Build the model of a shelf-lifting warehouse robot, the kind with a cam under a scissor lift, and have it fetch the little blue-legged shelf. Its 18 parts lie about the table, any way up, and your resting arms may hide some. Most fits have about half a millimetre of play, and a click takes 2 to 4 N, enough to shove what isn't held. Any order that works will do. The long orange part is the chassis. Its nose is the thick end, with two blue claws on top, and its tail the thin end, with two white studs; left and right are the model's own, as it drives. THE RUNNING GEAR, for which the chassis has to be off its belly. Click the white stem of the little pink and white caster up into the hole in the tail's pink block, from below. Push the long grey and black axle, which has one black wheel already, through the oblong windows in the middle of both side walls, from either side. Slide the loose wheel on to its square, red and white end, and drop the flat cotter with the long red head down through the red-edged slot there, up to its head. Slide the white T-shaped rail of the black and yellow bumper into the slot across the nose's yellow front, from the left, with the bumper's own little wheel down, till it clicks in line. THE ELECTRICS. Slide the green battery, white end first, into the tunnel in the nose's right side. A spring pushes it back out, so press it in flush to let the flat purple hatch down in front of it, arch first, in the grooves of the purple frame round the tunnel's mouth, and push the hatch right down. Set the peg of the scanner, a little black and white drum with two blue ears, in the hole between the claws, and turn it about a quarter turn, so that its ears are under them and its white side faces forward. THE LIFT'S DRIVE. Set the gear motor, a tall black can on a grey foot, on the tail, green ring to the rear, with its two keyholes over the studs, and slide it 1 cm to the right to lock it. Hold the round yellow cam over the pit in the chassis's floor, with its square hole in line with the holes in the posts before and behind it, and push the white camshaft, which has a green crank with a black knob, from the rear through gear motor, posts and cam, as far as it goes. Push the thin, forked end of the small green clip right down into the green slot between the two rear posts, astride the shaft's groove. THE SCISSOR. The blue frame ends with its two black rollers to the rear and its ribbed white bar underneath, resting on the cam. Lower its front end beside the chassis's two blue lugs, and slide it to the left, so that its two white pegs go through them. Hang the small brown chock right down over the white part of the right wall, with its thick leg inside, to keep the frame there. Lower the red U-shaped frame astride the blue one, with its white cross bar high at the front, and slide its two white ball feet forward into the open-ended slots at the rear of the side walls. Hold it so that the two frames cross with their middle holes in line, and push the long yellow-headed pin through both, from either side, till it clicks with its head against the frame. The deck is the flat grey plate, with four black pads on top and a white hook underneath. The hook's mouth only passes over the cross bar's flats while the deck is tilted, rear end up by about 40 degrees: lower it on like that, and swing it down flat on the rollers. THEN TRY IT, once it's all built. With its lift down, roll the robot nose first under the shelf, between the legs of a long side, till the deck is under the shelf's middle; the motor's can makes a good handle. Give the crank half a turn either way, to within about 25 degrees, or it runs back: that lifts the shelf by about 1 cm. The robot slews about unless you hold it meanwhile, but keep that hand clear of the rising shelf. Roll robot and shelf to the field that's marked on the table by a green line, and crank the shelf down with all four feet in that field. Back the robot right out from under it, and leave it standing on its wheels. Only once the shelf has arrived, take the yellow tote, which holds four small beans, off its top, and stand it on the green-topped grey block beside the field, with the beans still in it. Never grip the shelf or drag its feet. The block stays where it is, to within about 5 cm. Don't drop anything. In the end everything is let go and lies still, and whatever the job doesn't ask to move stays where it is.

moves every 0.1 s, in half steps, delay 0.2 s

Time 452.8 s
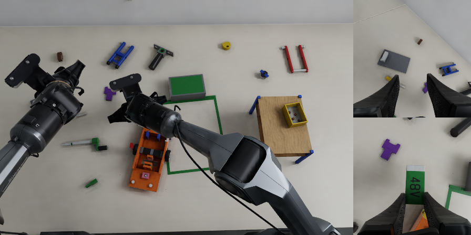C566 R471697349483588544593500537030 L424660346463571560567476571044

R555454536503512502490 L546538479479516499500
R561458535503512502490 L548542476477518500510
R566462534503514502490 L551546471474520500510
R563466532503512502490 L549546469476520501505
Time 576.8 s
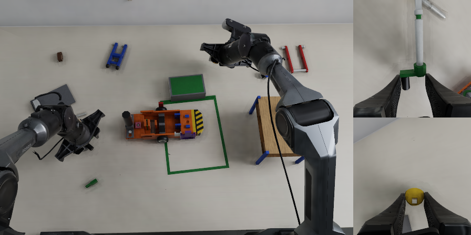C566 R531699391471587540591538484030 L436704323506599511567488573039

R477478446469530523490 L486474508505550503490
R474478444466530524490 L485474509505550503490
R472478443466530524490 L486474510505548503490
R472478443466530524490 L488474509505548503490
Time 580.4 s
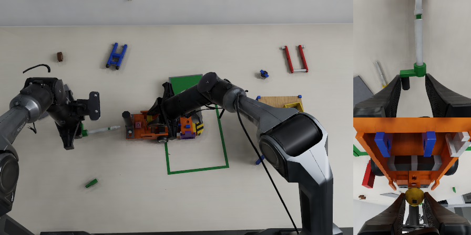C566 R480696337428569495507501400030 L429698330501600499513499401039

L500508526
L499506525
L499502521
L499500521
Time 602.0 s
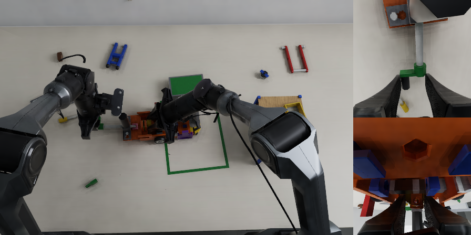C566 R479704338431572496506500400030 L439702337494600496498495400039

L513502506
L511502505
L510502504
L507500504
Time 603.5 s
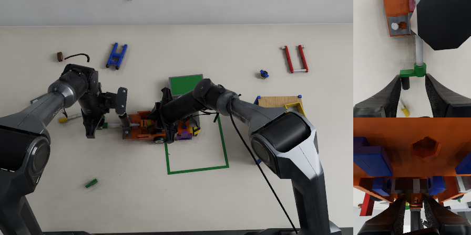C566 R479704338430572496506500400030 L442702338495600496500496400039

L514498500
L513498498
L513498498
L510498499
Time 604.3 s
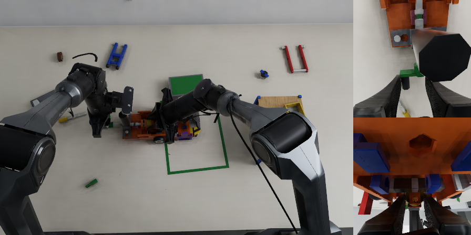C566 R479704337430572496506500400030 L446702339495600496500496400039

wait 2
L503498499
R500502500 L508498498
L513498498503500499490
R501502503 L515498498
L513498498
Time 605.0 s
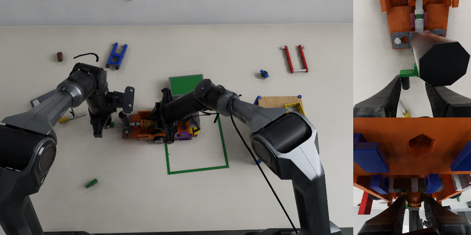C566 R479704337430572496506500400030 L447702339495600496500496400039

L513498498504500500490
L514498500
L513498498
L510498499
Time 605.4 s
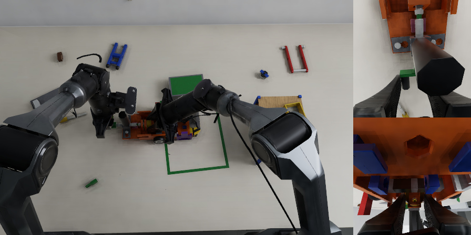C566 R479704337430572496506500400030 L449702338495600496500496400039

L509498501
L509498501
L509498501
L507498500
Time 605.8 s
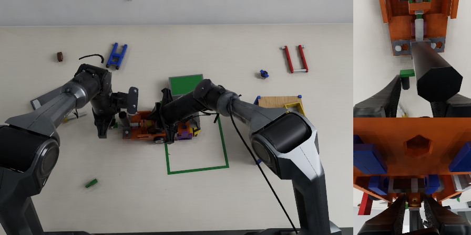C566 R479704337430572496506500400030 L449702338495600497501497400039

L507498500
L507498500
L507498500
hold
hold
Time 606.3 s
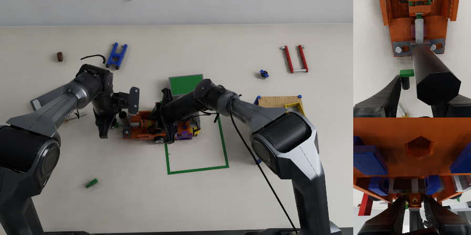C566 R479704337430572496506499400030 L450702338495600498501498400039

L497500498
L497498498
L497500498
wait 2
L500500500
L503500499
L507498500
L509498501
L512498500
L514498500
L516498501
L518498502
L518498502
L516500501
L516500501
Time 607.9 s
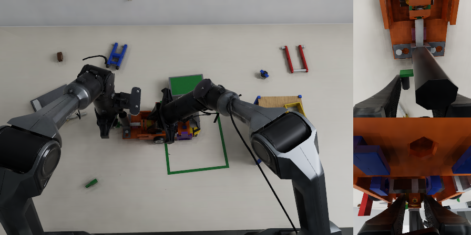C566 R479704337430572496506500400030 L451702339495600498500498400039

L516500501
L516500501
L514500500
L514500500
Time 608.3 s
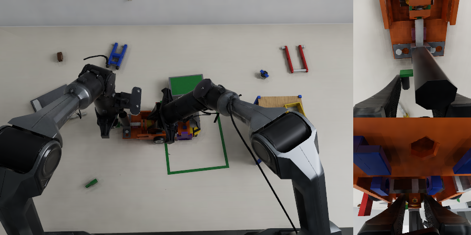C566 R479704337431572496506500400030 L451702339494600498500498400039

L514500500
L514500500
R499500497 L514502500
R499498497501502503490 L514502500
R498498496 L514502500
R499498494499504506490 L514500500
R497498493499504506490 L512502500
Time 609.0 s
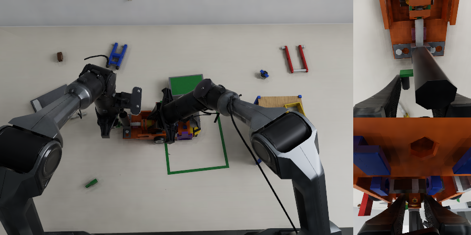C566 R480704337430572496506500400030 L451702339494600498500498400039

R497498493499504506490 L510502499
R496498495 L510502499
R498498496500502500490 L507502500
R498498496 L506500499
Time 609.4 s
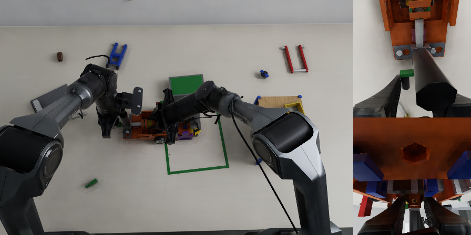C566 R480704337429570497504500400030 L452702339494600499500499400039

R498498496 L506502499
R497498493 L503502499
R496498495
R496498495
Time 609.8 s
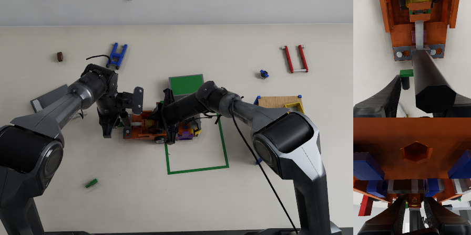C566 R480704337429570498503501400030 L453702339494600498500498400039

R496498495
R498498496
hold
hold
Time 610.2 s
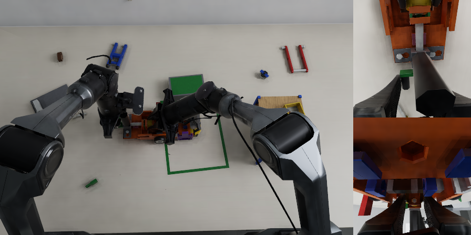C566 R480704337429570499503501400030 L453702339495600498500498400039

hold
hold
hold
hold
L496500500
L496500500
L496500500
L496500500
L496500500
L496500500
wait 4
L498500499500500500516
L500500500500500500516
L500494500500500500514
L497488501
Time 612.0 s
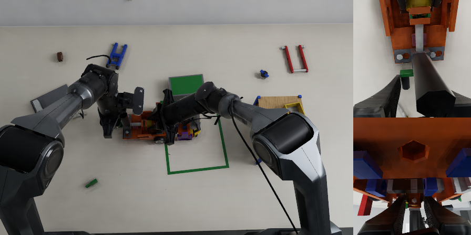C566 R479704337429570498503501400030 L453702339495600498499498400046

R502500504 L496466502
R502500504 L496450502
R502500504 L498446503
R504502505500500500516 L497460505
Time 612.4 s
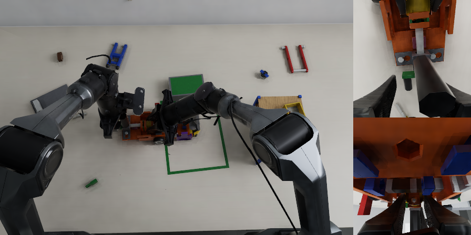C566 R479704336429570498503501400030 L454700338496600498499497400054

R502502504502500501516 L497478505
R505498503502500501514 L495488504
R511498505 L497490505
R520496505 L497490505
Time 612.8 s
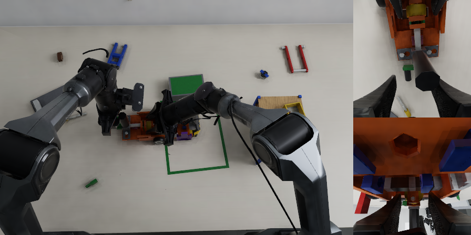C566 R479703336428570497504500400044 L454696338496600498499498400054

R526496504 L497490505
R528498501 L497492505
R528502501 L496494502
R527504498 L496496502
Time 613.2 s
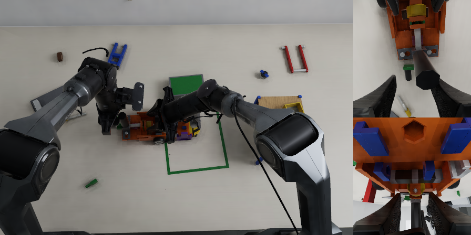C566 R480700337427568499503501400044 L454695338496600498499498400054

R527506498499500494500 L496498502
R525504497499500494500
R523508498
R518512497
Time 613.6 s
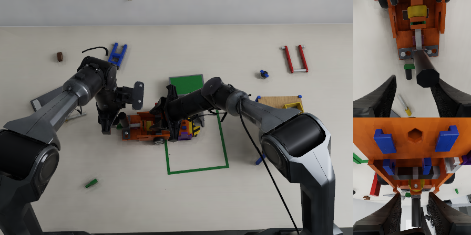C566 R482697337427568499503501400044 L454694339496600498499498400054

R515516498
R513518498
R513518498
R510514499
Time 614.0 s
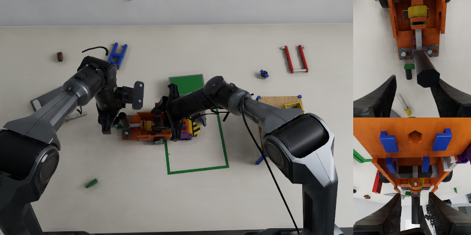C566 R483697337427568499503501400044 L454694339496600498499498400054

R507512500
R503508502
R502506501
R501504503
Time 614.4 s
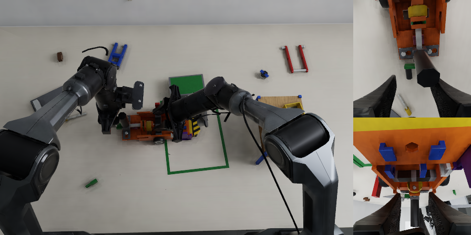C566 R484698337428569498504501400044 L454694339496600498499498400054

R501504503
R501504503
hold
hold
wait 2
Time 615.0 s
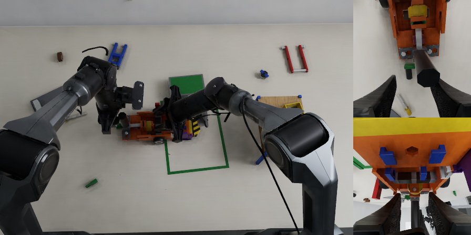C566 R485698337428570498503501400044 L454694339496600498499498400054

L496492491
L492482483
R506492499503498499500 L471466494506492499500
R513484498504494500500 L452458506512486496500
R506480494511486502500 L433454517517478496500
R497478489517480503500 L425452522519476495500
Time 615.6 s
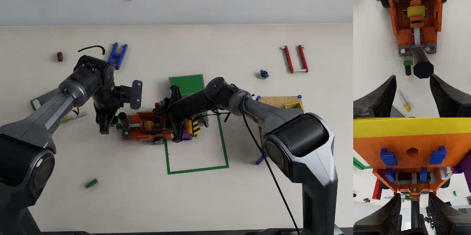C566 R485699337429570498503501400044 L452691338497600501501501400054

R491478485518476504500 L434458520519480495500
R487478480520474505500 L434458520521480497500
R483478478523470505500 L432458519523480498500
R481478477521472504500 L437460518521480497500
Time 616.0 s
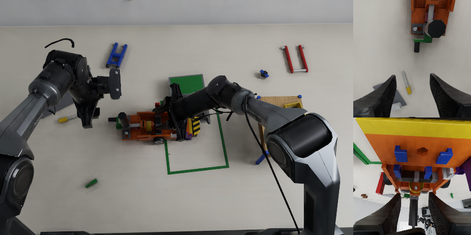C566 R486697337428570498510508401044 L441682341498600509513509401054

R478476475525468506500 L435460514523480498500
R476474474527464505500 L432456512523478498500
R480476478523470505500 L448468508517484499500
R478474479525470506500 L452472506514486500500
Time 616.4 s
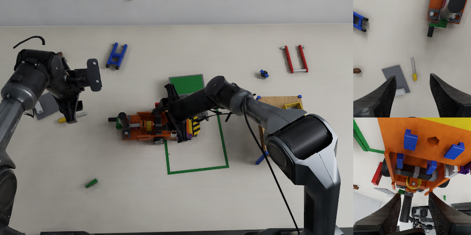C566 R484696335428569496523519405044 L431675344498598520524520405054

R478470479528466508500 L456476503514486500500
R474466477532460508500 L468484502512490500500
R473466476535458508500 L479492503507494500500
R474466474537458509500 L492498505
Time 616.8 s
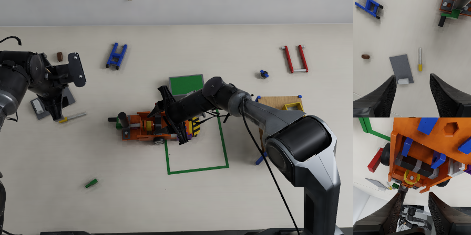C566 R482694333428569494537531412044 L423670344496596527531527409054

R474466474537458509500 L496502502
R474468474537458509500 L498502503
R474468474537460509500 L498502503
R475468473537458509500
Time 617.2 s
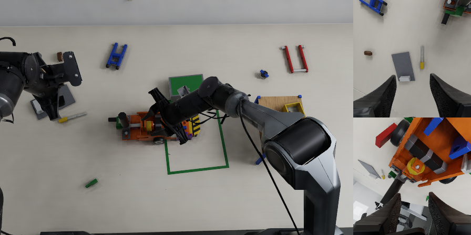C566 R479692330427568491552546428044 L422669344496596528533528410054

R475466473537458509500
R475466473539458510500
R475466473538460511500
R477466472538458511500
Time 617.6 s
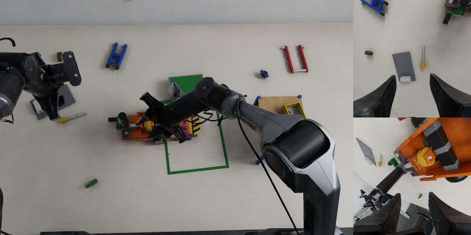C566 R476689327427567489562559449044 L422669345496596529533529410054

R477468472536458510500
R477466472538460511496
R476466471538460511500
R476466471538460511500
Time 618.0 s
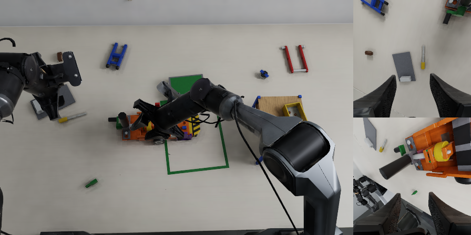C566 R474687324427566486567569474044 L421669345496596529533529410054

R477468472538460511500
R478468470538458511500
R478466470538458511500
R478466470537458513500
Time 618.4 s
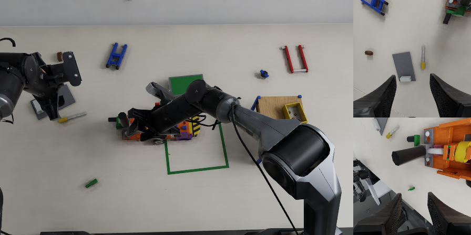C566 R471685321426566484567574500041 L421669345496596529533529410054

R478466470537460513500
R480466469538460514500
R480466469538460514500
R481466470538458514500
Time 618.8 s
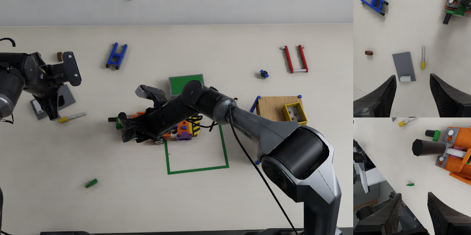C566 R469682318427565481560575526041 L421669345496595529533529410054

R481468470538460514500
R481468470538460514500
R482466468538460514500
R482468468538460514500
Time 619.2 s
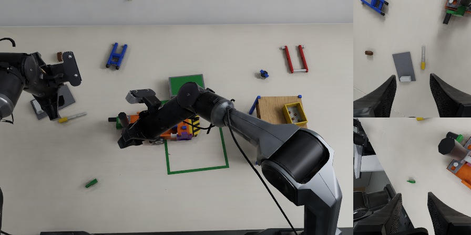C566 R466680315427565479549572550041 L421669345496595529533529410054

R482468468537460516500
R481470470537458516500
R481470470535458515500
R480472469535460515495
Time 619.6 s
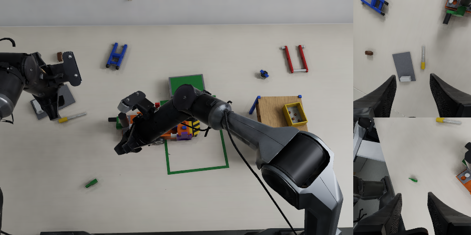C566 R464678311427564477533563570041 L421669345496595529533529410054

R480478469535460515495
R480484469535460515500
R478486470535458515500
R477494472535458515500
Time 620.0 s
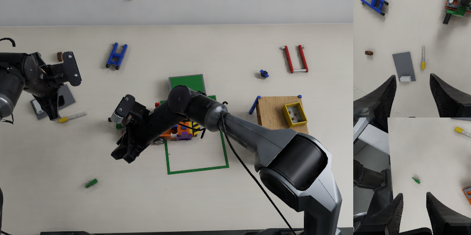C566 R462675308428564474514550585037 L421669345496595529533529410054

R477502472534458514500
R473516476532458513500
R469526478532458513500
R462546481530456512500
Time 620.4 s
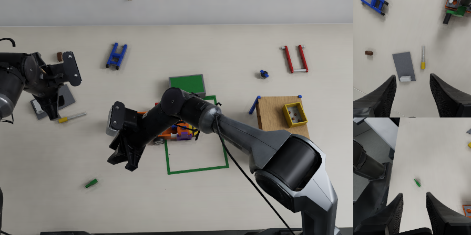C566 R459676305429564471493534594037 L421669345496595529533529410054

R461562483529454511500
R462570481526454511500
R465568481524458510500
R474548481520466510500
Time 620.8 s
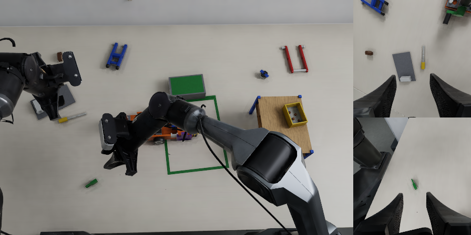C566 R453685304432565466471519594037 L421669345496595529533529410054

R478536482515472509500
R481528481514476508500
R483524482512478507500
R484520483510480506500
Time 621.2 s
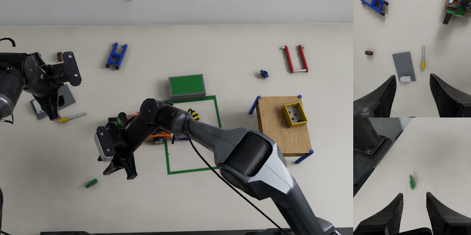C566 R450695303436567462455509589037 L421669345496595529533529410054

R488512485507484507500
R490508486506486506500
R491506485504486505500
R489506484504486505500
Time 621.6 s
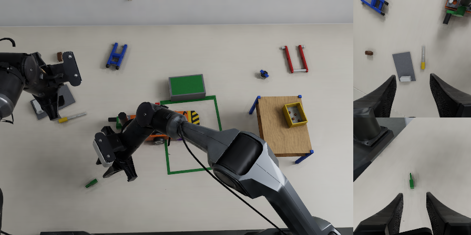C566 R448700302438567460449503586037 L421669345496595529533529410054

R489506484504486505500
R492508483506486506500
R493504484504488505500
R494500487502490504500
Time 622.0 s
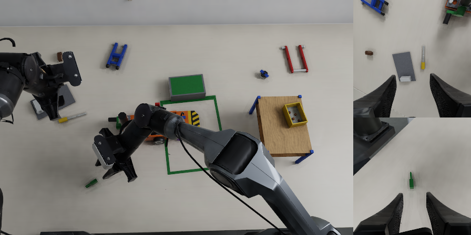C566 R447702302438567459445501584037 L421669345496595529533529410054

R494494487501492503500
R494490487501494503500
R494490487501494503500
R496490488501494503500
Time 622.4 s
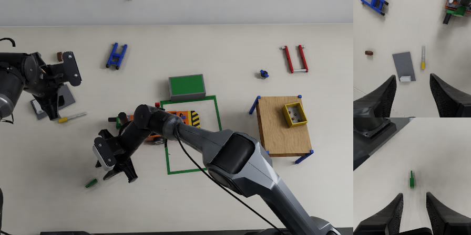C566 R447704301439567458443500582037 L421669345496595529533529410054

R495492490
R497494493
R499496497
hold
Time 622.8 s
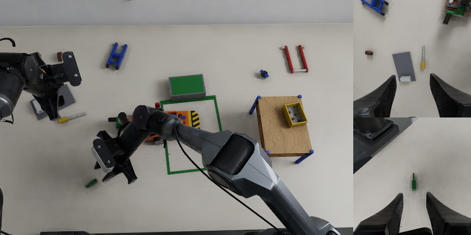C566 R446703300439567457441499581037 L421669345496595529533529410054

hold
hold
R490506496500502500490
R482512491501504498490
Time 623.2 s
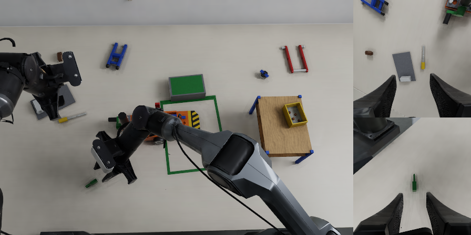C566 R446703300440567457441499581037 L421669345496595529533529410054

R482512491501504498494
R481518493
R483520497
R484520499498506499500
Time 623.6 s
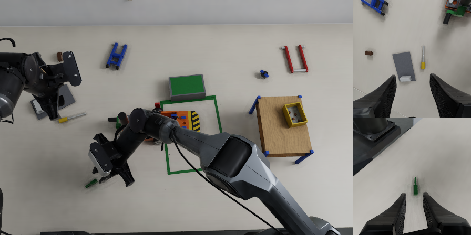C566 R445704298440567457440498580027 L421669345496595529533529410054

R484518499498506499500
R486516500498506499500
R484514499498506499500
R484514499
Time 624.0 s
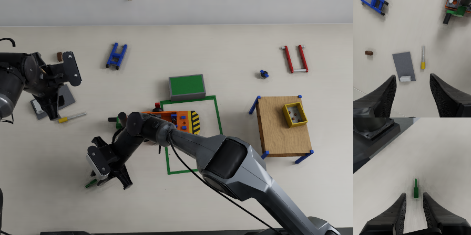C566 R443706297440568457440499580027 L421669345496595529533529410054

R487510502500506500500
R491508504
R494506506497506501474
R495504504497506501474
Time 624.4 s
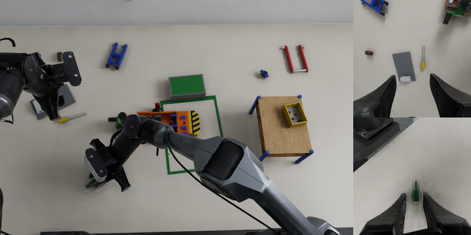C566 R442707296440568457440499580027 L421669345496595529533529410054

R495504504497506501487
R495506504498504499494
R498506503498504499494
R501504503500502500494
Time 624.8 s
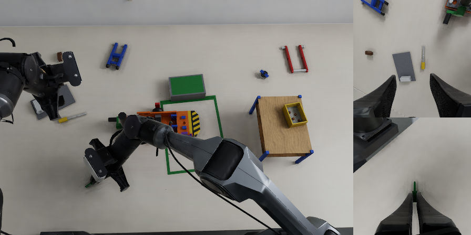C566 R441707296440567457441499581007 L421669345496595529533529410054

R501504503
R502504501
R501504498
R501504498
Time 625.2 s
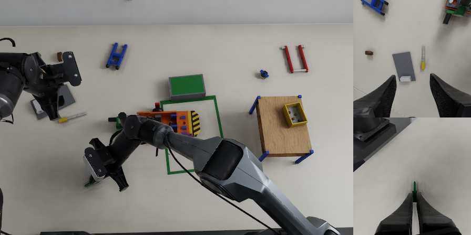C566 R441707296439567458442499582007 L421669345496595529533529410054

R503504499
R503504499
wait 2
R503504499
hold
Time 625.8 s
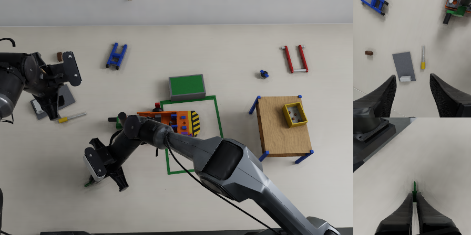C566 R441707296439567458442499582007 L421669345496595529533529410054

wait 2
R500494500
R500484500
R509472501509496496495
R518462504520490494495
R527450510531486491495
R528442515539484491495
R530438521543484491495
